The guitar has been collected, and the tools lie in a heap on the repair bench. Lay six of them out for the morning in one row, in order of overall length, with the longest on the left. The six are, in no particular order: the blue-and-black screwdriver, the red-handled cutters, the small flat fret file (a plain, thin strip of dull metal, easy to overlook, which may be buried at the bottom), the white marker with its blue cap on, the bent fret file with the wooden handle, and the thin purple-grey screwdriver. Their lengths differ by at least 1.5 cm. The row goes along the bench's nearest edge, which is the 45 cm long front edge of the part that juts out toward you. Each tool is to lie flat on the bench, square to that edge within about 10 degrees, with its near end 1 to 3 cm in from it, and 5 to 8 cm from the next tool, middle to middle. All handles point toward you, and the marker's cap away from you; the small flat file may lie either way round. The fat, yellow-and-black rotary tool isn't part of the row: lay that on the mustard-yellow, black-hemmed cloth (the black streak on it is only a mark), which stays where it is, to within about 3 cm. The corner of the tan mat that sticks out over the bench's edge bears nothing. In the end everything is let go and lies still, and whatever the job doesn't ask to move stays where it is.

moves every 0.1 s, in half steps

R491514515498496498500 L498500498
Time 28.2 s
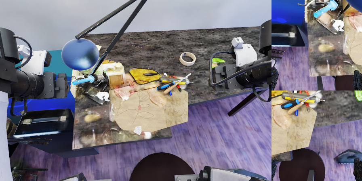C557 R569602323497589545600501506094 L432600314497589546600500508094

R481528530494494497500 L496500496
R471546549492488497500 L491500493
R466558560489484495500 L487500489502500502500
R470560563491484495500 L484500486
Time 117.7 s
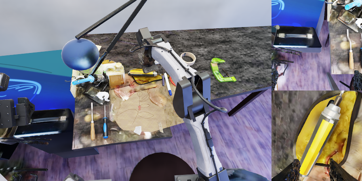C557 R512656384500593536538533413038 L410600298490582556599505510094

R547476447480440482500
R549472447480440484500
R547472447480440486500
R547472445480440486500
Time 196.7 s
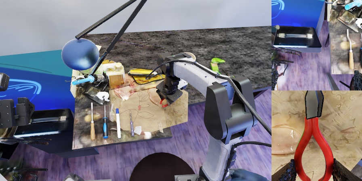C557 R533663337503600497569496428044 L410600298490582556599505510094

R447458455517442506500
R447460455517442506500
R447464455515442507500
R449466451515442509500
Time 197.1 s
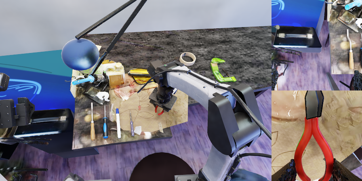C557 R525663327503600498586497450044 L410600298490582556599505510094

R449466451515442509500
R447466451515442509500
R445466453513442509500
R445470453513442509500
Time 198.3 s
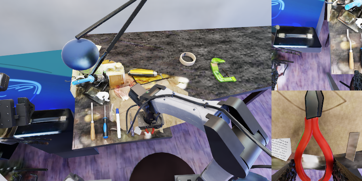C557 R512670309502600499599498513044 L410600298490582556599505510094

R488516503502488504500
R488510505505490506500
R489506507505492508500
R491508507505494506500
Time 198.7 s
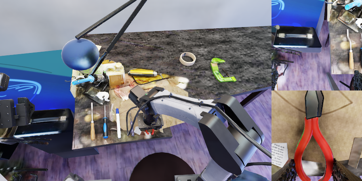C557 R512673309503600499599498515044 L410600298490582556599505510094

R491506507505494506500
R491506509505496506500
R493508509505496506500
R493508509505498506500
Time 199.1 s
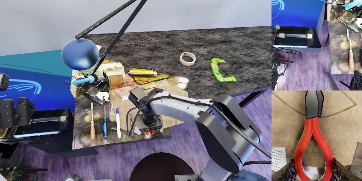C557 R512675309502600499599498515044 L410600298490582556599505510094

R495504509505496506500
R493498509505496506500
R491494509505496506500
R491492507505496506500
R491492507505496506500
R491492507505496506500
R491492509505496506500
R491492509505496506500
R491492509505496506500
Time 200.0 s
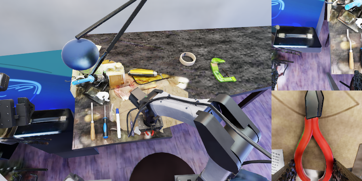C557 R512676309502600500599498515044 L410600298490582556599505510094

R491494507505496506500
R492494505502496504500
R494494503
R496492502
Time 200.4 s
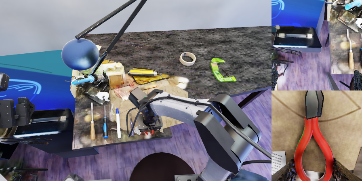C557 R512676309502600500599498516044 L410600298490582556599505510094

R496492502
R496492502
R496492502
R496492502
R496494502
R496494502
R496494502
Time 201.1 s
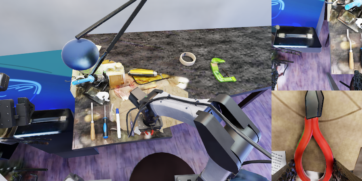C557 R512676310501600501599499517044 L410600298490582556599505510094

R496494502
R496494502
R498494504
R498494504
R498494504
R491488511504500504500
R484484520507502505500
R482480524507502505500
R482478524505502506500
R488484517
R497492508
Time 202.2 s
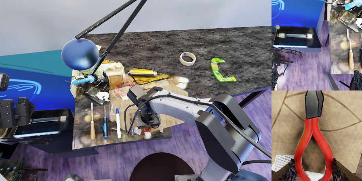C557 R509674313499600504599501517044 L410600298490582556599505510094

R502496502498502498514
R502498502498502498513
R502498502498502498509
R504498500
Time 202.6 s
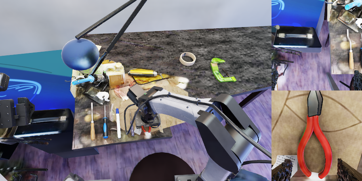C557 R509673313498600504599501517056 L410600298490582556599505510094

R504498500
R504498500
R504460500500502500500
R506422499
R510378499504502504500
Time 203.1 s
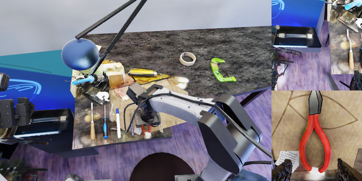C557 R508669313498600504599501517056 L410600298490582556599505510094

R516348498507502505500
R544350500502502502519
R568366499498502496519
R589406501493502491529
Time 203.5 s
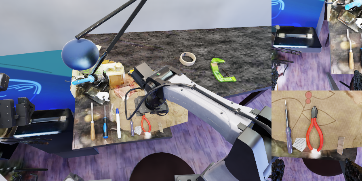C557 R512645317493599510599505515079 L410600298490582556599505510094

R594434498491500491520
R589448501491498491511
R587456507493496495500
R584458516498496496500
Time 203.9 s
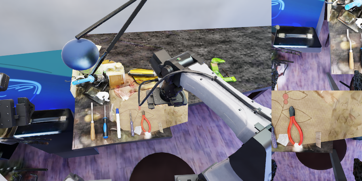C557 R526639321497600507599502513094 L410600298490582556599505510094

R584462516
R580470518498494496500
R570476517498494496500
R562482514496494496500
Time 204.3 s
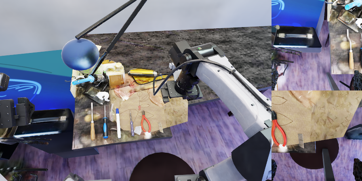C557 R538635325498600507599501512094 L410600298490582556599505510094

R539490506496494496500
R533498505494494497500
R529506505492496497500
R533508509490498497500
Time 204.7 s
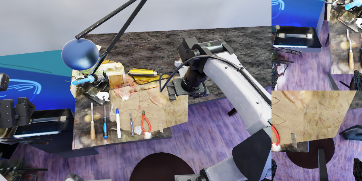C557 R543634326498600506599501514094 L410600298490582556599505510094

R529510509490500497500
R525508506492498497500
R522506504492498497500
R522506504494498497500
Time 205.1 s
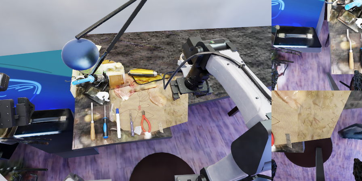C557 R547635328499600505599500514094 L410600298490582556599505510094

R522506504494500499500
R520508502494500499500
R514506501494500499500
R510506499494500499500
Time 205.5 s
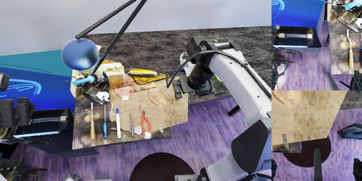C557 R549635328499600504599500515094 L410600298490582556599505510094

R506506499494500499500
R506506499494502499500
R506506499494502499500
R506506499494502499500
R506506499494502499500
R506506499494502499500
R506504499494502499500
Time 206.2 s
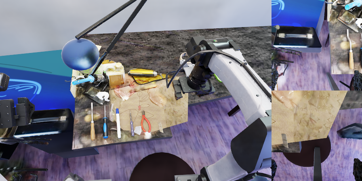C557 R549635328499600503599500515094 L410600298490582556599505510094

R504504498
R504500498
R502500496
hold
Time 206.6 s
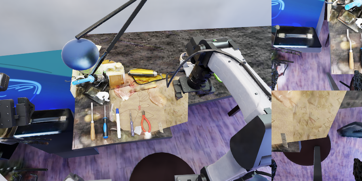C557 R550636328500600502599500514094 L410600298490582556599505510094

hold
R483502490502500498500
R464502482506500497500
R441512474508502497500
R424520466510502497500
R427518473514504499500
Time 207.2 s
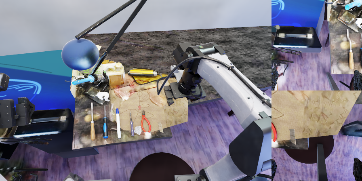C557 R540639323500600500598500518094 L410600298490582556599505510094

R434526481514508497500
R436534486510510497500
R434544487508510495500
R449538491508508497500
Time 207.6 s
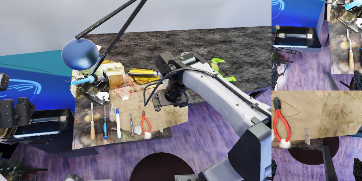C557 R529643319501600502598499519094 L410600298490582556599505510094

R447546489506508495495
R444554488503508494495
R432560483501506492490
R446550485501506494490
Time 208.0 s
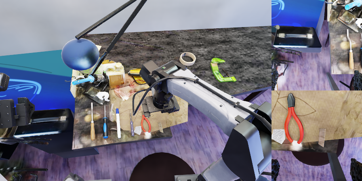C557 R519649315503600500598497520084 L410600298490582556599505510094

R450552487504508496490
R457552488506508495490
R454556487506508495490
R467546491506506495491
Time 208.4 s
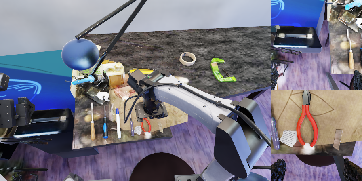C557 R511655312504600500598496519070 L410600298490582556599505510094

R482544498506506497494
R492544503506506497500
R496548500504504498500
R494546501
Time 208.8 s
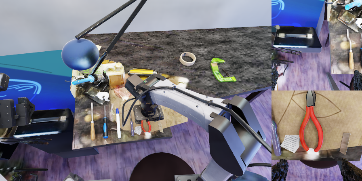C557 R510660312504600500598496518066 L410600298490582556599505510094

R494540499
R494534499
R498534498502502500500
R500534498
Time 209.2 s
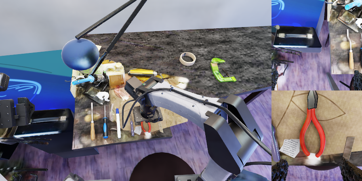C557 R509663313503600501598497518066 L410600298490582556599505510094

R500536498
R500530498
R500524496
R500520496
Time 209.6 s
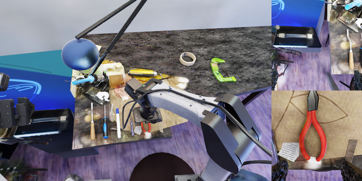C557 R509665313503600501598497518066 L410600298490582556599505510094

R502518496
R501518494
R503518494
R503518494
R503516494
R501516494
R501516494
R503516494
R503516494
R503516494
R501516494
R501516494
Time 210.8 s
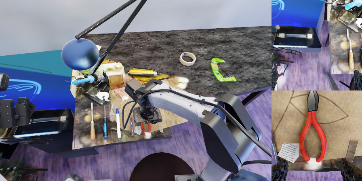C557 R509666313503600501598497518066 L410600298490582556599505510094

R502514496
R502512496
R502512496
R502512496
R502510496
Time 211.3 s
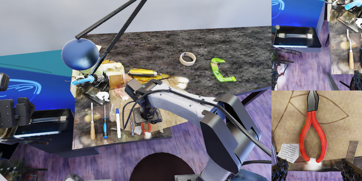C557 R509666313503600501598497517066 L410600298490582556599505510094

R502510496
R502508496
R500508496
R500508496
R500508496
R500506496
R498512496500498500500
R498518496498496502500
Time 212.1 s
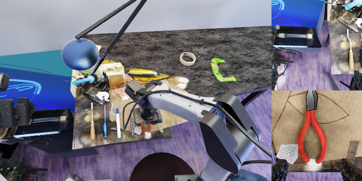C557 R510667313503600501599497517066 L410600298490582556599505510094

R496518498498494504500
R496520498498494504500
R494520499499494506500
R494518499499494506500
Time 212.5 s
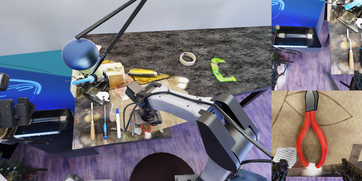C557 R510670312503600501598497518066 L410600298490582556599505510094

R494518499498494504500
R494518501498494504500
R494518501498494504500
R496520498498494504500
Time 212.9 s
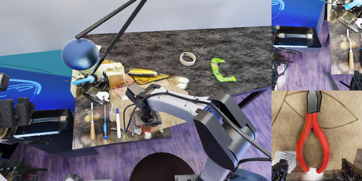C557 R509672312502600501598498519066 L410600298490582556599505510094

R496520498
R496518498
R496518498
R496520498
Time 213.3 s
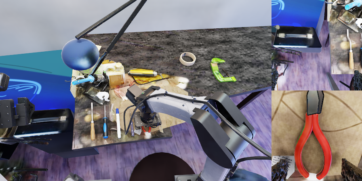C557 R509675312502600501598498520066 L410600298490582556599505510094

R496518498
R498518496
R500518496498498500500
R500516496
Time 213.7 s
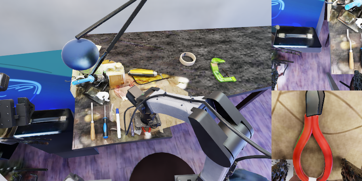C557 R509676312502600501598498520066 L410600298490582556599505510094

R500500500500500500500
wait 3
R498500498500500500495
R498500498500500500495
R498500500500500500490
R500500500500500500490
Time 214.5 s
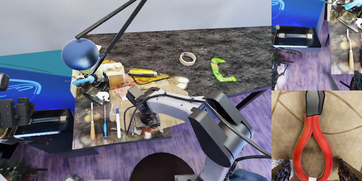C557 R509676312502600501598498520056 L410600298490582556599505510094

R500500500500500500490
R500500500500500500490
R500500500500500500490
R500500500500500500490
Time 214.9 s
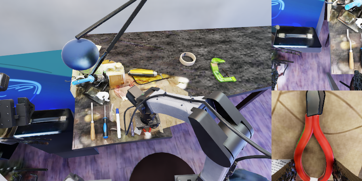C557 R509676312502600501598498520044 L410600298490582556599505510094

R500500500500500500490
R500500500500500500495
R500500500500500500495
R500500500500500500495
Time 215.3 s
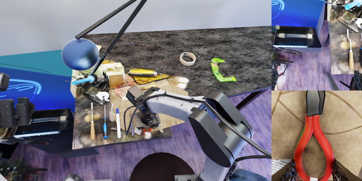C557 R509676312502600501598498520044 L410600298490582556599505510094

R500500500500500500505
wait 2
R496476504502500504500
R495452509507502507500
R502458500505504506500
R507462491505504506500
R511470487503506506500
R513478485502506504500
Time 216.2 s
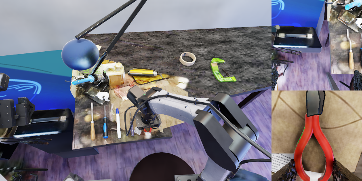C557 R510675311501600502598499519044 L410600298490582556599505510094

R511486489500504502500
R505490493
R504492496500502502500
R504496498
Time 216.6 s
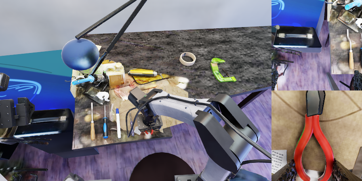C557 R512676310502600500598498518044 L410600298490582556599505510094

R502500500
hold
R500496502
R498494502
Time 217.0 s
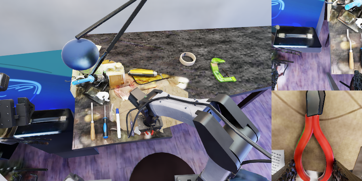C557 R512676309503600500598497518044 L410600298490582556599505510094

R498494502
R498494502
R498494502
R498494502
R498494502
R498494502
R498494502
R498494504
R498494504
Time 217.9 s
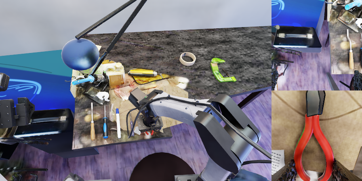C557 R512676309502600500598498518044 L410600298490582556599505510094

R498494504
R498494504
R500494504
R498494504
R498494502
R498494504
R500494504
R498494504
R498494502
R498494504
R498494504
R498494504
R498494504
R500494504
R500494502
R500494502
R498494500
R498496500
R500496500
R498494502
R498494504
R499494506
R497494508
R497494506
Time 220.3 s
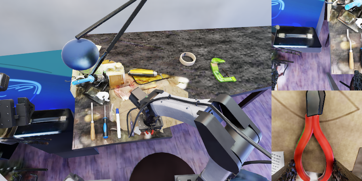C557 R512676310501600501599498517044 L410600298490582556599505510094

R495494507
R495494507
R495494507
R495494507
R495494507
R495494507
R496494504
hold
R504500496
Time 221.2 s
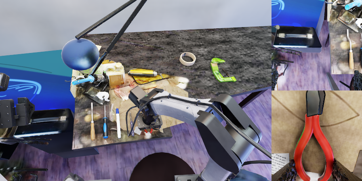C557 R511675311500600502599499517044 L410600298490582556599505510094

R504502496
R504502496
R504502496
R504502496
R504502496
R504502496
R504502496
R504502496
hold
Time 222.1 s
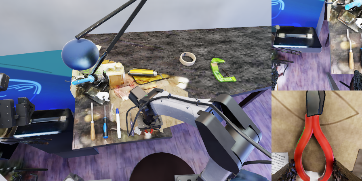C557 R511675311501600502599499517044 L410600298490582556599505510094

hold
hold
hold
R500502500498498498514
R500502500498498498513
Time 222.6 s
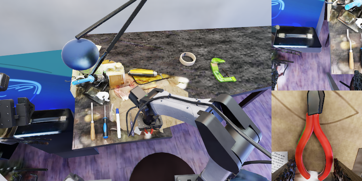C557 R511675311501600502598499517052 L410600298490582556599505510094

R500502500500498498509
R504506498
R504508496
R503508494
R498464500500500502500
R494422505504500504500
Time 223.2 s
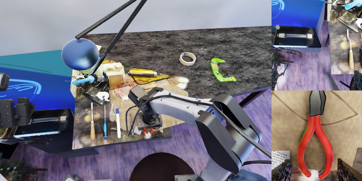C557 R511673311501600501598499518056 L410600298490582556599505510094

R499376506507500505500
R507346505509500507500
R536348502504500504519
R562364500500502500519
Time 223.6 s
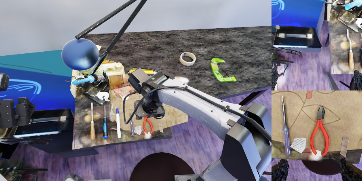C557 R510650316495600508598504517070 L410600298490582556599505510094

R582406498495502494529
R588434499493500493520
R582450500495496494511
R579460510498496496500
